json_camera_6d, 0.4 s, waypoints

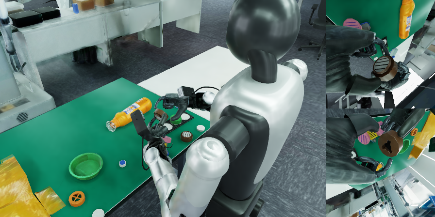R 11 10 1072, -58 76 -30, -82 -54 21, 75, tips 38 91 125, 39 161 138, 23 110 67, 1 114 69, -21 114 67. L -16 35 1062, 55 -77 33, 30 -19 -94, 57, tips 73 -104 124, 74 -149 141, 47 -101 73, 25 -111 71, 5 -114 70. Camera 886, 0 -81 -58
{"right": {"position": [0.011, 0.010, 1.072], "rotation": [0.002, -0.363, -0.932, -0.816, -0.539, 0.208], "gripper": 0.075, "thumb": [0.038, 0.091, 0.125], "index": [0.039, 0.161, 0.138], "middle": [0.023, 0.110, 0.067], "ring": [0.001, 0.114, 0.069], "little": [-0.021, 0.114, 0.067]}, "left": {"position": [-0.016, 0.035, 1.062], "rotation": [-0.779, -0.613, -0.129, 0.302, -0.186, -0.935], "gripper": 0.057, "thumb": [0.073, -0.104, 0.124], "index": [0.074, -0.149, 0.141], "middle": [0.047, -0.101, 0.073], "ring": [0.025, -0.111, 0.071], "little": [0.005, -0.114, 0.070]}}

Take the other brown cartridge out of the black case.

{"right": {"position": [0.022, -0.010, 1.078], "rotation": [0.001, -0.363, -0.932, -0.814, -0.542, 0.210], "gripper": 0.081, "thumb": [0.038, 0.091, 0.125], "index": [0.039, 0.161, 0.138], "middle": [0.023, 0.110, 0.067], "ring": [0.001, 0.114, 0.069], "little": [-0.021, 0.114, 0.067]}, "left": {"position": [-0.016, 0.035, 1.062], "rotation": [-0.779, -0.613, -0.129, 0.301, -0.186, -0.935], "gripper": 0.052, "thumb": [0.073, -0.104, 0.124], "index": [0.074, -0.148, 0.141], "middle": [0.047, -0.101, 0.073], "ring": [0.025, -0.111, 0.071], "little": [0.005, -0.114, 0.070]}}
